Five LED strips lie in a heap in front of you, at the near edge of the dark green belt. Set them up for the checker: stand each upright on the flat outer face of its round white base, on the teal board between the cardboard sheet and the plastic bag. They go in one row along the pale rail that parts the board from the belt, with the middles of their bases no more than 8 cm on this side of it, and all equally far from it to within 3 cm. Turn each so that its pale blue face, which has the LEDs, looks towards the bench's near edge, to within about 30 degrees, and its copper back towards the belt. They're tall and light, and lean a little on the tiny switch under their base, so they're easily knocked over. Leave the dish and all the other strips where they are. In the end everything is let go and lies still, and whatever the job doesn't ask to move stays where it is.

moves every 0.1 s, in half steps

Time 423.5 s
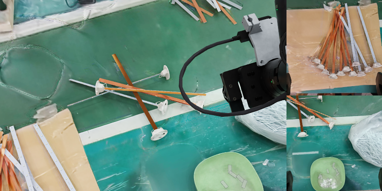C558 R542635341485587547595499531098 L412635294485587547594498533098

R496510514498494499500
R493520527496486499500
R484544560492464498500
R471562583490444497500
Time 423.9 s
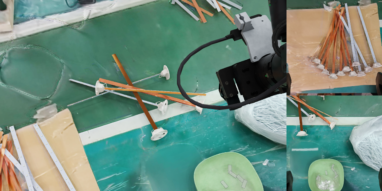C558 R540641346483590541592499539098 L412635294485587547594498533098

R467588597486426498500
R464596602489416501500
R464598600492410506469
R462600593494408509469
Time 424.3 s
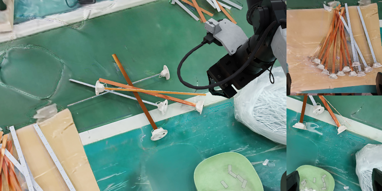C558 R536662362472594518571508570076 L412635294485587547594498533098

R464600594497406510460
R466600592501406511468
R466602586509410513476
R464604577513414514490
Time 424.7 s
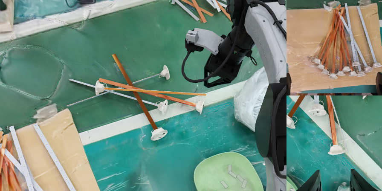C558 R531683376466594497535515593033 L412635294485587547594498533098

R463586546513436512500
R462568525511458511500
R464536511510476509500
R468526497504486509500
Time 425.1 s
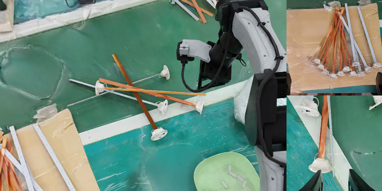C558 R528694381464593495515512598031 L412635294485587547594498533098

R476520496500492508500
R483510495498494506500
R486502498500494506500
R485502500500496506500
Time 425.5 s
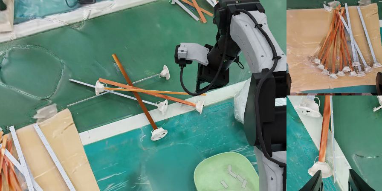C558 R527696380464593494514512598031 L412635294485587547594498533098

R485502500500496506500
R486502498500496506500
R486502498500496506500
R486502498500496506500
R485500500500496506500
R485500500500496506500
R487500501500496506500
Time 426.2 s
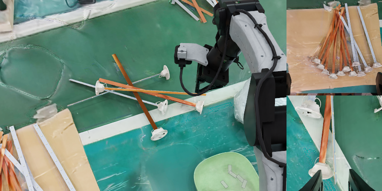C558 R527696380463593494513512598031 L412635294485587547594498533098

R489502501501496504500
R489502501
R490502499
R490502499
R490502499
R492500500
R492500500
R492500500
R492500500
R492500500
R492500500
R492502500
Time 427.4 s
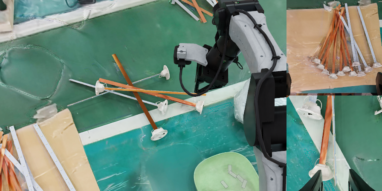C558 R526696380463593494512512599031 L412635294485587547594498533098

R494502500
R496502501
hold
hold
R493514502
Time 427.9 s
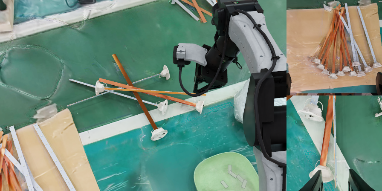C558 R526696380462592494512511599031 L412635294485587547594498533098

R487524501
R480544497
R475556493494500500500
R480548490493502502500
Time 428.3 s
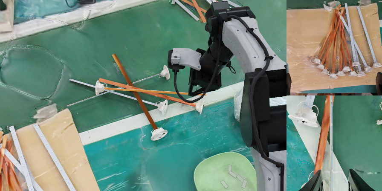C558 R522702381462592495509509599031 L412635294485587547594498533098

R488538491493504502500
R498520493494506500500
R501508496494506498500
R501506496496506499500
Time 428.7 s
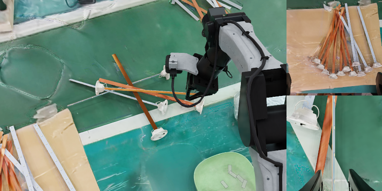C558 R521704380461592494509510599031 L412635294485587547594498533098

R501506498496506499500
R503506497496504499500
R503504497496504499500
R501504496496504499500
R501504498496504499500
R502504499496504499500
R502504499496504499500
R502504499
R502504501
R502504499
hold
R502504499
R502504499496504499470
R501504498496504499470
R502504501498504499491
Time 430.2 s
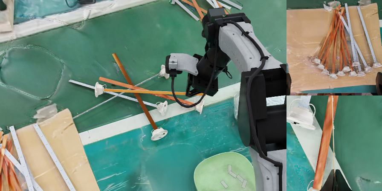C558 R521705380461592493509511599002 L412635294485587547594498533098

hold
hold
hold
R499472502502502499499
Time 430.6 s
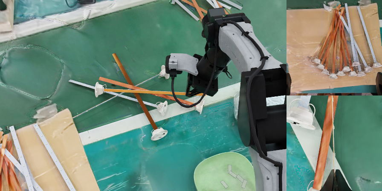C558 R521705380461592493509511599002 L412635294485587547594498533098

R500442508508500500499
R486404505503510505499
R472370505500520506499
R445372495491542512499
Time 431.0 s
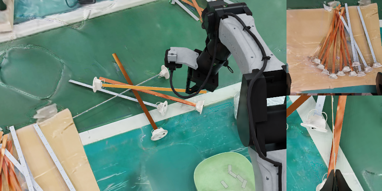C558 R520696378461591489515518597002 L412635294485587547594498533098

R425386486479558517499
R420406468464570519499
R419412461458576518499
R422406460454578516499
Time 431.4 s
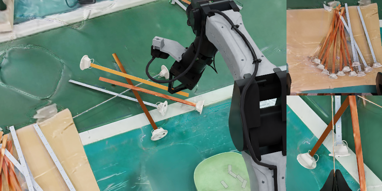C558 R507689373452587485542538583002 L412635294485587547594498533098

R423402454450580517499
R424398450443578518499
R427396449441576517499
R429392448439574517499
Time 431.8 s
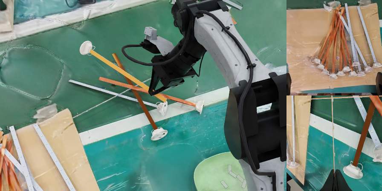C558 R496679366442579481564560548002 L412635294485587547594498533098

R432388444438572516499
R439384444434568515499
R442382445432566513499
R447386452430564512499
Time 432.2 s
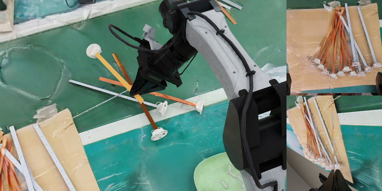C558 R486668358431569477571571502002 L412635294485587547594498533098

R448386455431562510499
R452384456429560508499
R453382458429558508499
R457388461428554505499
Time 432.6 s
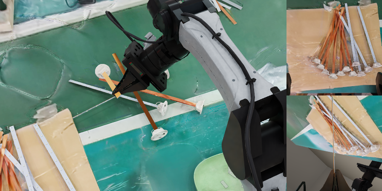C558 R478657352424559474564562455002 L412635294485587547594498533098

R459392460424552504499
R459398460421548501499
R460398458419544501499
R460406456417540500499
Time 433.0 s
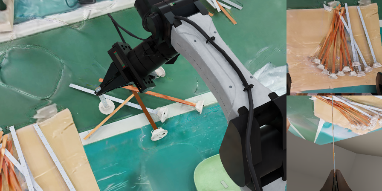C558 R470650347419550469551534421002 L412635294485587547594498533098

R462412456418538498499
R474448460432530498499
R485486463445522497499
R497502472463514498499
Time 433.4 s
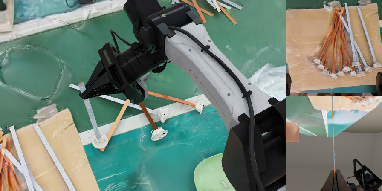C558 R465648343415541467539505408002 L412635294485587547594498533098

R503500480478508498499
R505480483493504502499
R506478485
R506480487
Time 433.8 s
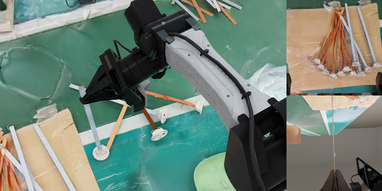C558 R465650342414539466536499407002 L412635294485587547594498533098

R505478489
R505478489
R505478489
R505478489
R505478489
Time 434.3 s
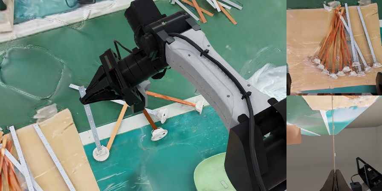C558 R465650342414539466536498407002 L412635294485587547594498533098

R505478489
R505480491
R504482495
R503488497
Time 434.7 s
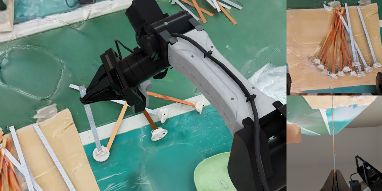C558 R465648341414539466536499407002 L412635294485587547594498533098

R500494500
R500496500
R500496500
R500496500
R500496500
R500496500
R500496500
R502496501
R500496500
R500496500
R499492504500500500499 L507504512504500501500
R496486507498500499499 L512508524507502504500
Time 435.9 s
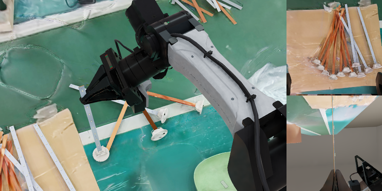C558 R466647341414539466536498407002 L412635295485586548594498533098

R507454519503504497499 L533520561519504505500
R518426532509508496499 L553528587527506507500
R558444559526520497499 L578534602532508503500
R598478583536532495499 L587540605535506499500
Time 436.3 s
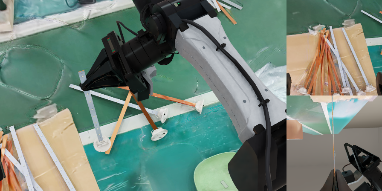C558 R470635343413540472532502405002 L422640314487575565597497523098

R635502591541544493499 L594550602534504497494
R648494574545544494499 L597558599531504494494
R634490557541538495499 L601556594533504494491
R618496555537534494499 L603556593532506496493
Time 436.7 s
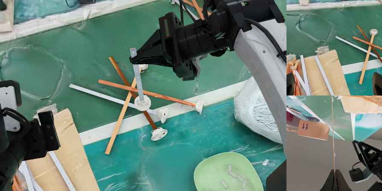C558 R492632354410543503509524403002 L442646334495555583599490512089

R582508547526524495499 L607562585531508500491
R558514537516518494499 L611564580531510502493
R533512524510510494499 L613568572531510507491
R522510517508506494499 L614570568532512511493
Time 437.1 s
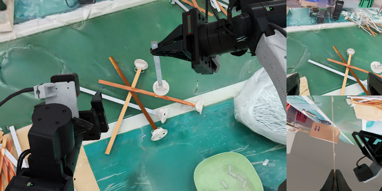C558 R499633358411543513501530405002 L464653350505531595599488499077

R517506513507504496499 L615572558532512513492
R515506512507504496499 L614574552533512515495
R515506512505504495499 L615570542536512514500
R515506512505504495499 L617572536538512514500
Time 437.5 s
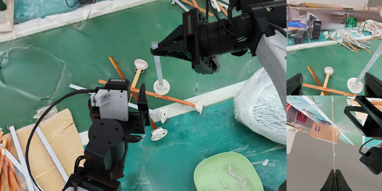C558 R499633358411543513501531405002 L486660360515505599599491486071

R515506512505504495499 L608572544534510513500
R515506512505504495499 L604564560532508511500
R515506512505504497499 L571522575525502507500
R515506512505502497499 L543492578517500507500
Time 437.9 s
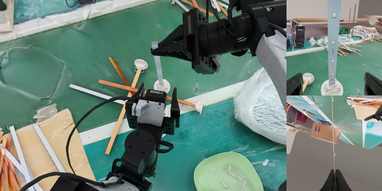C558 R499633359411544513501531405002 L502673369521492598598497479071

R515506512505502497499 L520470562512498503500
R515504512505502497499 L511470544510498503500
R513504512505504497499 L501486527505498504500
R513504512505504497499 L497498520
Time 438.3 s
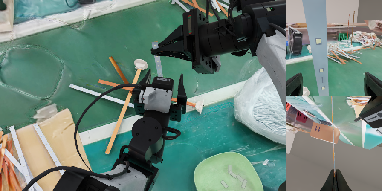C558 R499633359411544513501531405002 L505669374520488597598497479071

R513504512505504497499 L494500515
R513506512505504497499 L494496515
R513506512505504497499 L494496515
R514506510 L494496515
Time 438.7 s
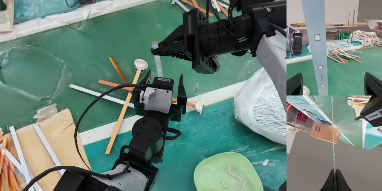C558 R499633359411543514501532405002 L505670374520488597598497479071

R514506510 L494496515
R513504512 L494496515
R513504512 L494496515
R513504512 L493498511
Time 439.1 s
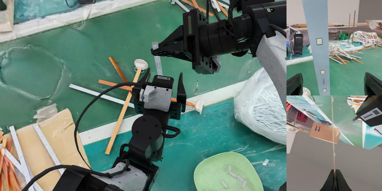C558 R499633358411543514501532405002 L505669375520487597598498480071

R513504512 L496498505
R513504512
R513504512
R511504511
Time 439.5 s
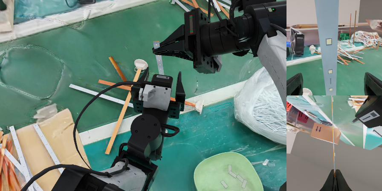C558 R500633359411544515500532405002 L504669375519487597598499480071

R508504508
R505504505
R503504503
hold
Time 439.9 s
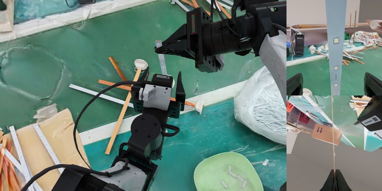C558 R501633360412544516500534406002 L504669375519487597598499480071

hold
hold
hold
hold
L500500500500500500460
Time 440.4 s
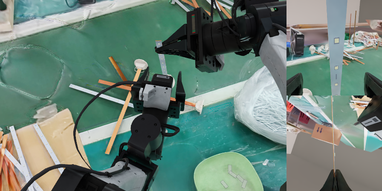C558 R501633360412544516500534406002 L504669376519487597598499480061

L502500501500500500460
L502500501500500500460
L502500501500500500468
L500500500500500500479
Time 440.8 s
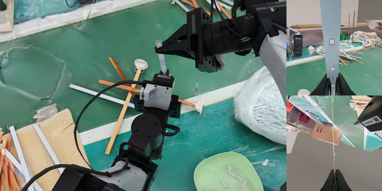C558 R501633360412544516500534406002 L505669376521487597598499479009

L498500499500498500492
L496502499500498500492
L496502501500498500492
R500500500498500499523 L496502499
R500502500498500499523 L496502501
R500500500498500499515 L496502501
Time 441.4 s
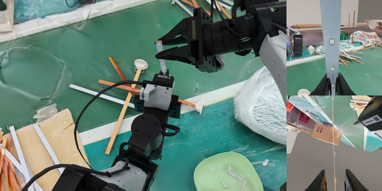C558 R501633360412544516500534406023 L505669376521487597598499479009

L496500501
L496498499
L496498499
R508494502498498501521 L496498499
